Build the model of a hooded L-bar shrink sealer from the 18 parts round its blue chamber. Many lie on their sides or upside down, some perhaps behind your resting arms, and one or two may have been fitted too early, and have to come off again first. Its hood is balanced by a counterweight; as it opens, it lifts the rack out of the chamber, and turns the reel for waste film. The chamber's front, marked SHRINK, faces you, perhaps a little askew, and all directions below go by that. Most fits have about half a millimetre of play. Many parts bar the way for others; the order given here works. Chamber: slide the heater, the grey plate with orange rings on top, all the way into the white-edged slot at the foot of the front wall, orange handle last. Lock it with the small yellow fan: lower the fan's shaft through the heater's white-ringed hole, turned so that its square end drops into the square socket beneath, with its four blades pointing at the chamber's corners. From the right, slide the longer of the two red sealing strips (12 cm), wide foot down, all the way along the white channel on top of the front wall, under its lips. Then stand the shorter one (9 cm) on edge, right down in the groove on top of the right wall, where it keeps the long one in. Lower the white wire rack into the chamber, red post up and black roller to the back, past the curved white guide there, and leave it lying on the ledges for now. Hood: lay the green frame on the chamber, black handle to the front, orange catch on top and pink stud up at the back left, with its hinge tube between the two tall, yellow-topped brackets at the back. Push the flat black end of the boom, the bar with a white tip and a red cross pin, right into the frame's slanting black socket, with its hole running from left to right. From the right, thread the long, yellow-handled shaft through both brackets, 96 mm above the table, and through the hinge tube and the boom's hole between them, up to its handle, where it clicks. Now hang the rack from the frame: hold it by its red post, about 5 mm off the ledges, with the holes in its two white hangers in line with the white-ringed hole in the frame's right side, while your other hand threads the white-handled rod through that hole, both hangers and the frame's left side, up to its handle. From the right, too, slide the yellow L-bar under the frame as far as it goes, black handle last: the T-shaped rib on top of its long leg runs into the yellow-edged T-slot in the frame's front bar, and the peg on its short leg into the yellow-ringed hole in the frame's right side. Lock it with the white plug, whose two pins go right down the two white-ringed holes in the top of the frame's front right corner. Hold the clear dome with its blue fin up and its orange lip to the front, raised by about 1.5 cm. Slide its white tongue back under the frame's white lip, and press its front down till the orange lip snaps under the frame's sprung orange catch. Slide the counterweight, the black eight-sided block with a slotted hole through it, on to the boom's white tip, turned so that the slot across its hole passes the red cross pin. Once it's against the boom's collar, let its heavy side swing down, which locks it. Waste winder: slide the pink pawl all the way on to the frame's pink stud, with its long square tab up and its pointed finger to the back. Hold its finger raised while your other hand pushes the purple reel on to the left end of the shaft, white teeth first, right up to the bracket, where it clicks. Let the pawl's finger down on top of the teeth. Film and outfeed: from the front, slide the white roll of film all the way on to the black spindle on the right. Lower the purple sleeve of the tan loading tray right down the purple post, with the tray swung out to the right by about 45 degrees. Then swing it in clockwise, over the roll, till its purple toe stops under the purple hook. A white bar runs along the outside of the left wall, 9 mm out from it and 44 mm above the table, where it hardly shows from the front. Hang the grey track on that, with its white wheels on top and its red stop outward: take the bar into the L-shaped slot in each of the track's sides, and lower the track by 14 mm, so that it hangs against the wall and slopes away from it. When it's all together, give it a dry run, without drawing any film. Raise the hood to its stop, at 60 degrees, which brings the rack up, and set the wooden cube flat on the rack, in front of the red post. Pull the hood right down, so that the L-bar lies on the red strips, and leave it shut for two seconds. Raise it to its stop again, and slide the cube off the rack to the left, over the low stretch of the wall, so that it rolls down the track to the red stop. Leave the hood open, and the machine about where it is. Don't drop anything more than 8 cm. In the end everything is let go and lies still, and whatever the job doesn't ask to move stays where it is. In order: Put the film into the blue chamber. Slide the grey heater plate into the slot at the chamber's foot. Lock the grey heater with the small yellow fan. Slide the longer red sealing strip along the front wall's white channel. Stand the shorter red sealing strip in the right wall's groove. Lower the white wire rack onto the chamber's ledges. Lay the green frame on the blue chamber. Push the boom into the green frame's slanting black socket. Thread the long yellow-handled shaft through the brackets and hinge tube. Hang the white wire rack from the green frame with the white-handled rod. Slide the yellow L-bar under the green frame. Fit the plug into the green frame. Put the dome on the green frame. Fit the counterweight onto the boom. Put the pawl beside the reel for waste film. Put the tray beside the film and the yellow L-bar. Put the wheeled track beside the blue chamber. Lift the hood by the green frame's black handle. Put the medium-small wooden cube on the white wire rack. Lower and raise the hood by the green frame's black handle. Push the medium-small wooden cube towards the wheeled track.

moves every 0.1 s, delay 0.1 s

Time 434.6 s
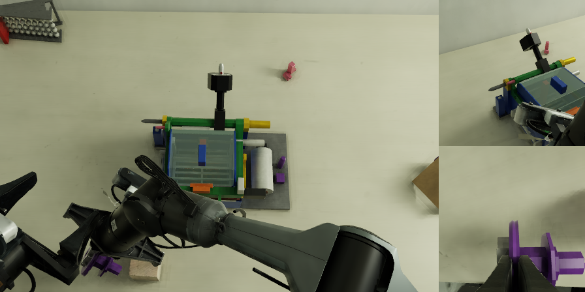C565 R459690289453588492583541461006 L455644299546532583587500451099

R502495498
R502495499
R501495499
R501495499
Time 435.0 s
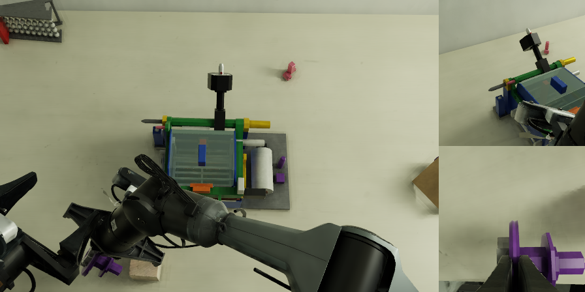C565 R460690289453588491583540461006 L455644299546532583587500451099

R500495500
R500497500
hold
hold
